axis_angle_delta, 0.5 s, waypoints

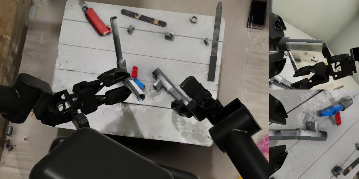R 373 -125 57, 26 43 -87, 86 -51 1, 47. L 340 58 242, 62 -76 -20, -63 -32 -71, 30. Camera 148 -17 1330, 16 4 -99, 27 -96 0

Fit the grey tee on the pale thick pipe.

right position: 1.3 1.7 -3.6; rotation: 0.05 -0.39 0.92 0.6; gripper: 4.9
left position: 0.0 0.0 0.0; rotation: 0.12 -0.04 0.99 0.1; gripper: 0.0
